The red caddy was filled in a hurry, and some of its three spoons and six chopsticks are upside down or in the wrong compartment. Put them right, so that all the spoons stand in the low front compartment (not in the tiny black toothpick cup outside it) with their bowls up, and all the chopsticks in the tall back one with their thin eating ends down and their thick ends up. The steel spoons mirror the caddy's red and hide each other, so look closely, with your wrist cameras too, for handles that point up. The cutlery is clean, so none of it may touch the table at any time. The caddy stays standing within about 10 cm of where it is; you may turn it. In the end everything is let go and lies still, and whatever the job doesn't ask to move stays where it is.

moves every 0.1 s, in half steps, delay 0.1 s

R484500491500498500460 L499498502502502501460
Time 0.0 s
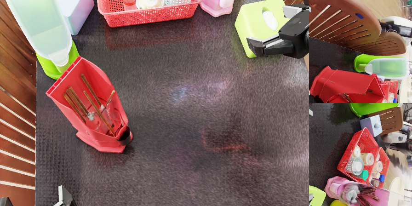C567 R557654362445556562574498567107e602654258 L446659274474559577594500533107e484653164

R466502484501496503460 L499494502504502502460
R446502473501494503460 L497494501504504502460
R437506465501494503460 L497492503506506500460e471484471
R433504464503492503460 L497492503506506500464e467480465
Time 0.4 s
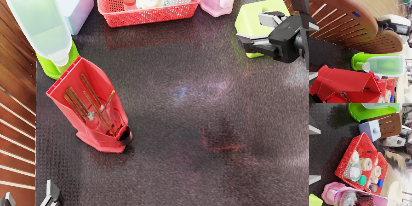C567 R549654358443555561572498569060e600655256 L446657275476556580595499530060e483652162

R433506464500492504461e494504482 L491494501506504502476
R433504464500492504477e498502488 L494490504509506504490
R435504464501492503490 L496490505509508504500
R456504475501494503500 L496498498504506502500
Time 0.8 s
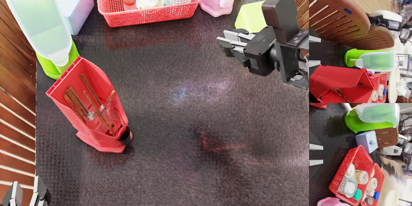C567 R536655352439553559569499573016e597655253 L446654276479550584597498525030e478648156

R456502475501494503500 L496494500506504502500e478482476
R445504471502494501500e499500493 L496488505510506502500e477478473
R431504463503492503500e499500493 L496490505508508501500
R459504474501494503500 L496496500504506502500
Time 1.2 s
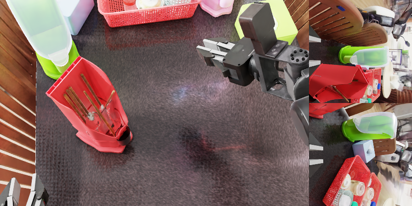C567 R523655346435550557565499576015e594656251 L445652277483544588598498520030e474645151

R457504473499494502500 L495494502506506502500
R443502470501494503500 L496490505510506502500
R430502465502492505500 L494488504510506502500
R455502477501494503500e506498507 L497496501506504502500
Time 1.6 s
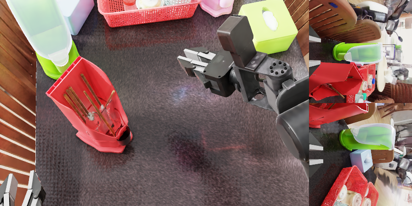C567 R515655341432549555562499578015e593656249 L445650278486538591599498515030e473643149

R456506475499494502500e512498514 L495494502506506502500e485488489
R450504475503494499500 L498490506508508501500e483488489
R430502465501492503500 L493488506509508504500
R453500476501494503500 L497494503506504502500
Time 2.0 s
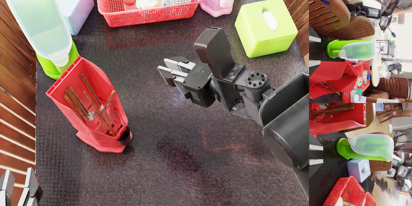C567 R503656335429547552559500581015e592656251 L444647280491531595600499510030e471641147

R456502475500496500500e496498516 L496498500504502502500
R445504471499496497500e488498523 L498494504506504500500
R435506462497492497500 L498494504506506500500
R456502475 L497496501
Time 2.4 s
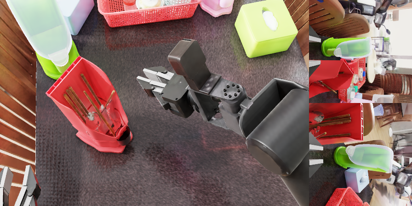C567 R492658329428548549556500583015e589656252 L444645281494527596600499506030e471640147

R460502477496498498500 L496498500
R460506477495500496500e476496521 L497498501502502501500
R455504473495496496500e479496526
R470502483498498495500 L498498499
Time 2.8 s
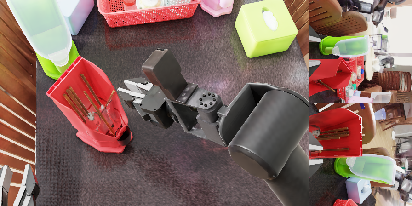C567 R485659324428552547555502583015e583656254 L444645281495526596600499505030e470640147

R474502485497498497500
R479500487 L498498499
R484500491498500499500e498496521
R484502491e501496524
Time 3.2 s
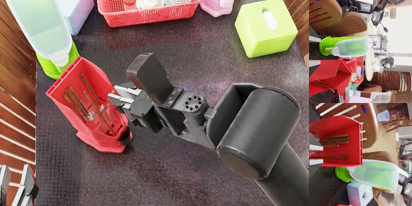C567 R481659321428553545555503584015e580655256 L443645281495526596600500506030e470640147

R490502498500500496500
R490502494
R486498492
R486502492498498499500e501496520 Le491494496
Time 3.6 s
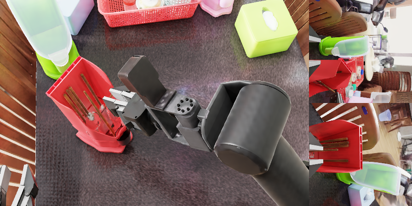C567 R478660320429555545555502584015e580655259 L443645281495526596600500505030e470640146

R489500495e505496526 Le491494496
R500500506
R499500502
hold
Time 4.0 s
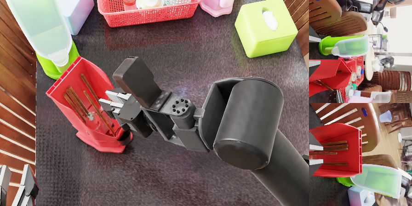C567 R477660319429555544554503584015e580654261 L444645281495526596600500505030e469639146

hold
R486510507
R472522515
R462530519
R460530518e493488538
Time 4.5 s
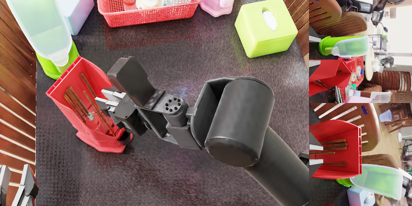C567 R474663322429555544554503584015e579654263 L444645281495526596600500505030e469639146

R465524516e498488542
R478522521
R478516512
R487510505
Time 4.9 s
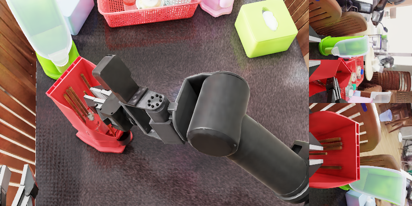C567 R467668325430556544554503584015e578652269 L444645281495526596600500505030e469639146

R488504502e506490528
R488506504e508488534
R493510512
R489508506
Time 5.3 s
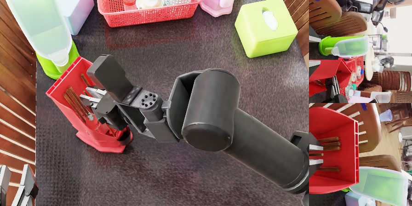C567 R465669326429555544554503584015e578650273 L444645281495526596600500505030e469639146

R490508504
R488506504e504488528
R488504502e506486533
R499502508502500496484
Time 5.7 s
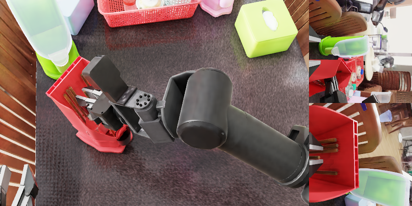C567 R462671326429555543554504584015e578649275 L444645281495526596600500505030e469639146

R499500502501498498484
R500500500500500500493
hold
hold
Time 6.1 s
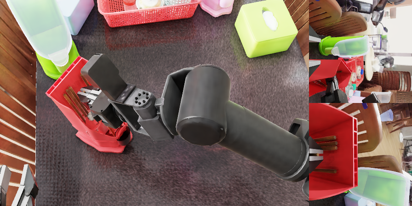C567 R462671327430556544554503584004e578648278 L444645281495526596600500505030e469639146

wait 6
R503488499501500503496
R503478497504500506496
R508454497505500509496
R514438497507500509496e525494517
R511444500508500508496e523490523
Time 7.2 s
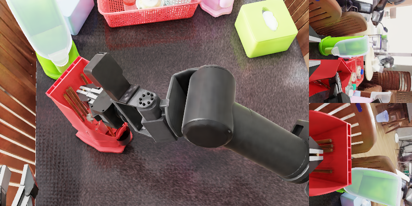C567 R464662326427551545554504584004e580648278 L444645281495526596600500505030e469639146

R509442504508500506496
R507432499506498507496
R507422503507500509496
R507446505506500507496
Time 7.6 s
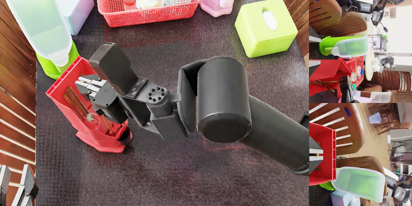C567 R465652325425546547554503584004e582647280 L444645281495526596600500505030e469639146

R509446504503500508496e509490521
R512436507502502510496e510488524
R516422513506502511496
R527432520498504514496 L503500503502500496500
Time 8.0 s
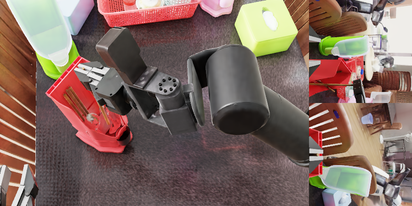C567 R467638326422540548554505584004e584646283 L444645281495526596600500505030e469639146

R538440533490508520496 L505500504502500490500
R536460532489510517496 L505498504502500490500
R540468534489510517496e532500500 L507498505501500481500
R546468536485510522496e539500499 L512496507503498473500
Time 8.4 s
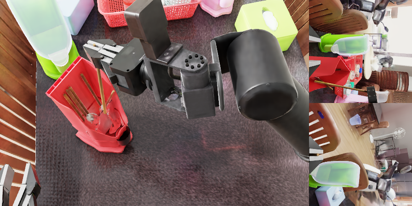C567 R474628331419533549556520580004e587646282 L446645281498526597599489505030e471641148

R545476538489510517496 L506494507502498479500
R545478534486510518496 L508494508504498476500
R550474536481510525496 L511494509504498469500
R540480529486508518496 L508498506503498477500e508510512
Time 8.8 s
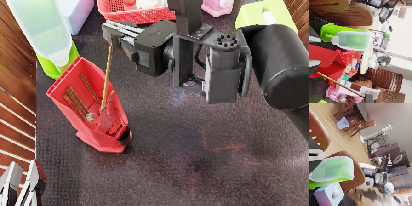C567 R484622339418526552558537573004e593647280 L449645283502524597595469505030e474644151

R541484528484508517496e527504487 L506496507503498477500e506508511
R550478531480510527496e531506483 L514496508503498467500
R541490528489510515496 L506496507502498479500
R536500517487508516496 L506496507502498479500
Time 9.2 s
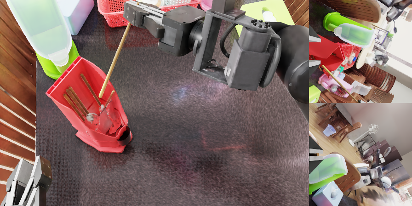C567 R491619344418520554556552565004e597649276 L451644284505522597589454506030e477646154

R545498517480510527496 L513496510503498467500
R553512513475514529496 L515496511505498461500e504506510
R548522505475514529496e533514442 L513496510505498463500e497502503
R543528496477512529496e536510439 L518502510503500462500
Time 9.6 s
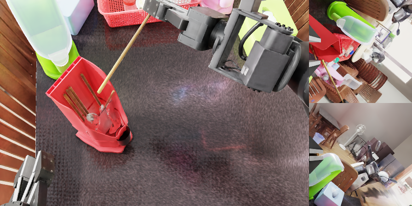C567 R501619347420512559547573549004e600652265 L454643286509517598572431505030e479649157

R541536491479512526496 L520498510503500460500
R536538487476512527496 L519498512503498462500e503502503
R534538486475512529496e523504434 L519498512503498462500e495498496
R531540483475512529496e530498439 L522502509503500462500
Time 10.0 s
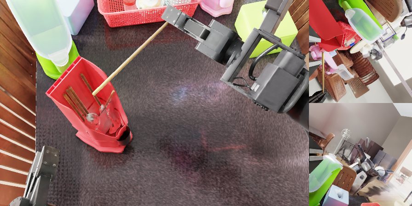C567 R509625346424505565534589532004e603654251 L457642288512511599550413504030e481649158

R525546476478510528496 L522500509503500462500
R519546471477512529496 L522498514503498460500e504500500
R517548470475512529496e510494435 L525496519505498461500e496498498
R510540470479508524496e523490460 L538504524502502468500
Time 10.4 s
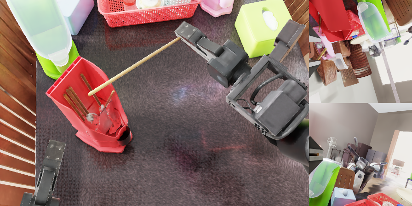C567 R514634342430501572515598514004e605654238 L462641291513504599523403501030e483650159

R504532474485506515496 L536504528501502477500
R501522481488504512496 L530496527503500482500e494504510
R500516485491504511496e520494498 L523496523502500486500e480498501
R500512489494502508496e533492514 L524498516502502490500
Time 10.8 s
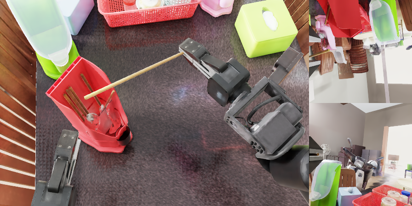C567 R516638338434500575505600505004e608653232 L467642295514502599508400501030e483651160

R495512485496498505496 L518498514501500492500
R498510490 L514498512500500494500e483498499
R499508493497502503496e522494515 L512496512502500494500e473496497
R500506494496502505496e526494521 L515496511
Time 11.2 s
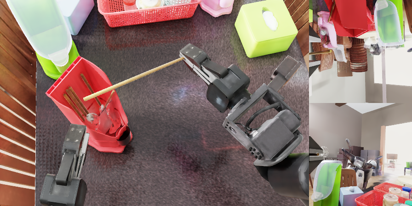C567 R517641337435500576502600502004e611652233 L470642298513501599504400500030e481651161

R493502491 L515496511502502496500
R497502492498500504496 L511498511500500494500
R498500495 L506498507e488500502
Re509498510 L504496502e484496498
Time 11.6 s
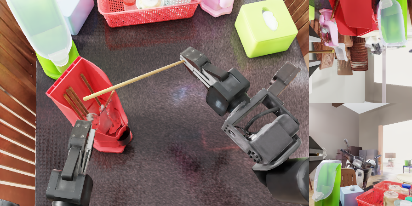C567 R516642336435500576501600500004e614651235 L471642299513500599500400500030e480651161

Re510498513 L504496500
R496496498 L504494502
R497494501 L502496501
R497494501 L502496501
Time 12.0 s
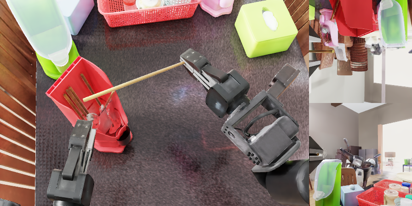C567 R516642335435501576500600500004e615651235 L472642299513501599500400501030e478651161

hold
hold
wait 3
L502500516500502500500
L503500534
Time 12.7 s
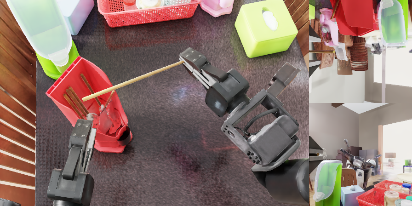C567 R516642336435500576500600500004e615651236 L472642300514500599500400500030e477651163

L503502545500504500500
L505500545e471510544
L505500541500504500500e469506537
L506502533
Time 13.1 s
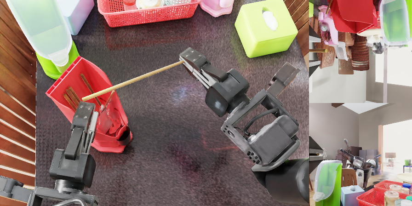C567 R516642336435500576500600500004e615651236 L473641309516499599500400499030e474653170

L502502527
L502502516500502500500
L501502513e483498510
L501502513e480498511
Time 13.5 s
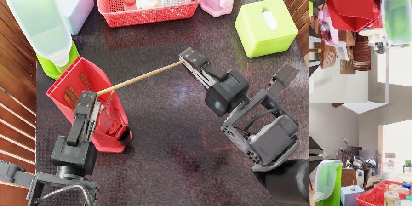C567 R516642336435500576500600500004e615651236 L473642313517499598500400499030e472654175

L503502514500502500500
L503502514
L501504513
L504502512
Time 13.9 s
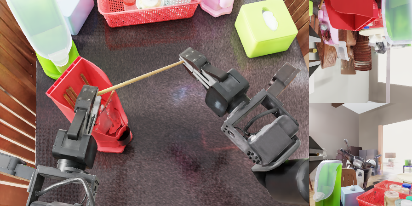C567 R516642336435500576500600500004e615651236 L473641316518499598500400499030e469654177

L501502507500502500470
L501502503500502500470e490498502
L500504500498500499482
L500502500498500499494
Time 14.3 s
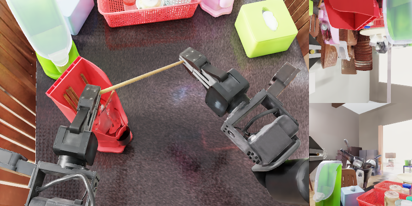C567 R516641336435500576500600500004e615651236 L474642317519499598500400499007e469654178

L500502500500500500494
L500502500500500500494
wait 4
R500502500500500500520
R500502500500500500520
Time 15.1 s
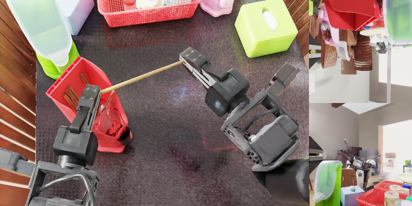C567 R516641336435500576500600500006e615651236 L474642317519499598500400499007e469654178

R500502500500500500515
hold
hold
hold
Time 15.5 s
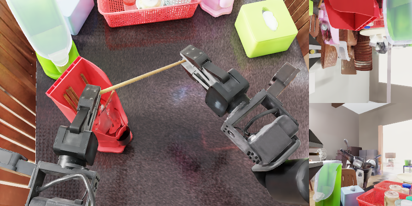C567 R516642336435500576500600500022e616650236 L474642317519499598500400499006e469654178

hold
R520500493
R540500488
R551504487507496494500 L489494500498500506494
R552506485511492489500 L479486498495502511494
R530512491518486482492 L460468498493504523494
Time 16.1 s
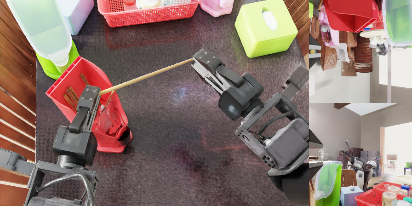C567 R524642333432498573503600505022e624646235 L472642317520503598503400502006e465653178

R506512496524482478492 L447458497491504533494
R497514501525482476494 L442448500491502537494
R495510502526480478500 L447448502489504537494
R493510501526480478500 L453450504489504537494
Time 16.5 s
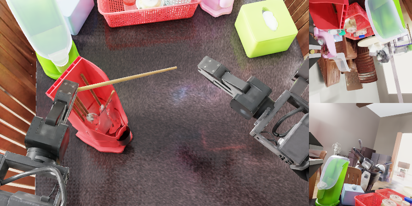C567 R524644331422497562516596524015e633641242 L462635316521517596527404511006e452648181

R494510504527482477500 L455452505491504537494
R495508502527480477500 L463454506489506537494
R495508502529480477500 L464456509489504537494
R494510504529480477500 L469460511489504537494
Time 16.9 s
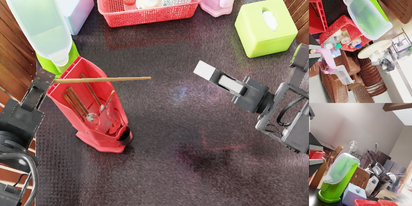C567 R522647331413500550526585545015e638636251 L454626317517531594552416518006e440640187

R492510503527480477500 L476468510489506537494
R493510501527480477500 L485470515489506537494
R491510501526480478500 L493474521487504536494
R491510501526480478500 L509480530487504536494
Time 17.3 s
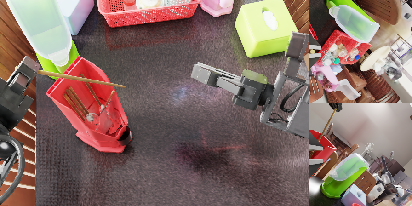C567 R521649331408506538531571563015e641632260 L450622319511543590570432523006e432632195

R491508501526480478500 L516484535489506537494
R493510501526480478500 L526490537490508535494
R493510501527480477500 L526494537487506536494e505478578
R493510501527480477500e498486532 L532502537487506536494e513482579
